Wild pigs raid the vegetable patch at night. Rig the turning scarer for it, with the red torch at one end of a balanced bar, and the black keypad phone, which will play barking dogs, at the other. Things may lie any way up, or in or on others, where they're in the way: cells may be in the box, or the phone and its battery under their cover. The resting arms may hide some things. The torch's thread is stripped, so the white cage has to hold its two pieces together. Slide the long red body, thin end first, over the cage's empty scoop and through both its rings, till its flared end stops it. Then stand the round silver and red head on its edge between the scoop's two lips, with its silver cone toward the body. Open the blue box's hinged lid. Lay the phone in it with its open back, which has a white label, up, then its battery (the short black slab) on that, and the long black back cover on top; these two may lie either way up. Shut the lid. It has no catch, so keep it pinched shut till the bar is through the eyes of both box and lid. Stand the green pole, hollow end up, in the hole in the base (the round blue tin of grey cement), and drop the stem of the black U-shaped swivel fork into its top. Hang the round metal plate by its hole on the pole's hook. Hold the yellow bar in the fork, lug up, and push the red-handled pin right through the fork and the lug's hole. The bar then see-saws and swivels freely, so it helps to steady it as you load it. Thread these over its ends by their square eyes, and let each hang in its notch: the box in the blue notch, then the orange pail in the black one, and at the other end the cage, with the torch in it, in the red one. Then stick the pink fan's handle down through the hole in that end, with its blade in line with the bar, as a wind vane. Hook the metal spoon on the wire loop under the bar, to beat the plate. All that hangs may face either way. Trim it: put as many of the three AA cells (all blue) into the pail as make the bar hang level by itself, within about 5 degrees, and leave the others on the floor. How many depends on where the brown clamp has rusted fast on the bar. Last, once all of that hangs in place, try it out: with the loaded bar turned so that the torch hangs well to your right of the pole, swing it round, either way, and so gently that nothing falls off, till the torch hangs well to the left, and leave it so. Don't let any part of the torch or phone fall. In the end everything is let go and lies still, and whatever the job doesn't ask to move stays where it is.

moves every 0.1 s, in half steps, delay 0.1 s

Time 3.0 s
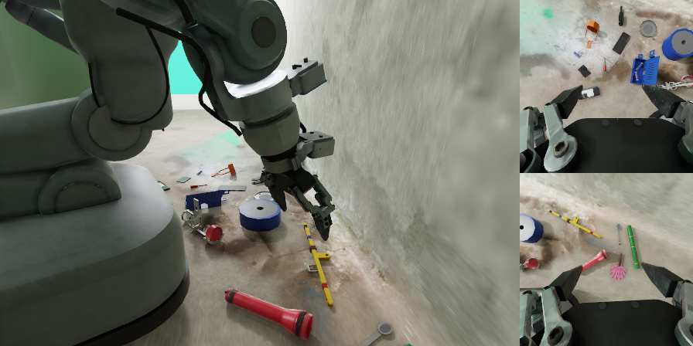C521 R523561349531593520553501415102e430447296 L400563541539589523552499415101e312447473

R497496485498502502500 L483498505
R495498483497502504500e506478501 L481498504499500504500
R495498485e510476500 L481498504
R499498487 L487498503e499504487
R499498494 L491500502e499508487
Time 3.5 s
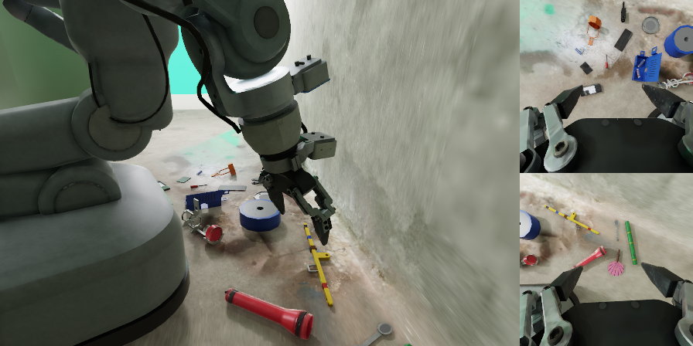C521 R521561345529594518553501415102e431442296 L396563542538590523552500415101e312445472

L497498504
hold
hold
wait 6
R515524495501500496460 L520514484500500500460
R528550492504498493460 L542528466500500500460
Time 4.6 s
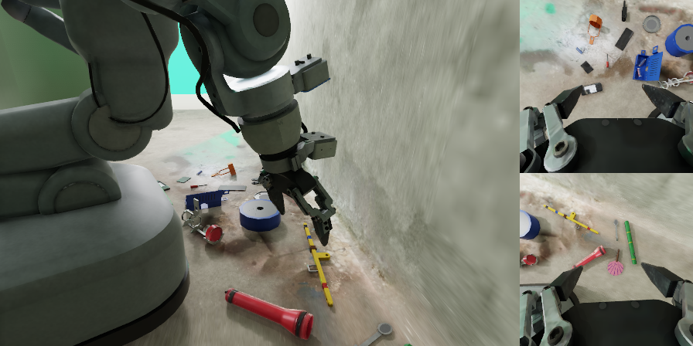C521 R522561344530594518553500415097e432442296 L394563542537590523553501415096e312446470

R531564488506496493460 L558536449498504500460
R519542490505498497472 L542522464498504500460
R519542488503500496484 L540524467498504500467
R529552490506498493492e524540493 L545532462500504502480e505516556
R531562486506498493500e528548494 L555536450498504502493e507518573
